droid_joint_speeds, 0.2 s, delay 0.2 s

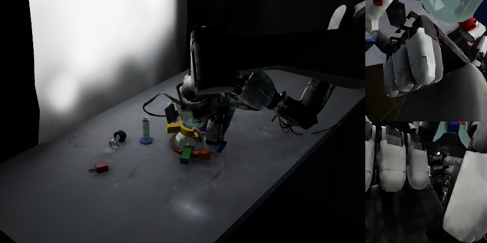R joints -59 -93 69 -5 90 -146, 427 -8 153, 79 46 -41, -12 -54 -83, 31, tips 44 102 68, 46 45 74, 27 74 5, 40 74 -9, 51 73 -27. L joints 38 -54 56 80 -28 13, 343 119 79, -47 -13 -87, 32 -95 -3, 34, tips 35 -103 70, 35 -42 72, 12 -75 5, 24 -76 -10, 38 -77 -26. Camera -248 942 737, 56 -66 -51, -76 -65 0

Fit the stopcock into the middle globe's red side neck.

[0.02, -0.04, 0.04, 0.01, -0.02, 0.01, 1.00, 0.000, 0.000, 0.000, 0.000, 0.000, 0.000, 0.000, 0.000, 0.000, 0.000, 0.000, 0.000, 0.000, 0.000, 0.000, 0.00, 0.00, 0.00, 0.00, 0.00, 0.00, 1.00, 0.000, 0.000, 0.000, 0.000, 0.000, 0.000, 0.000, 0.000, 0.000, 0.000, 0.000, 0.000, 0.000, 0.000, 0.000]
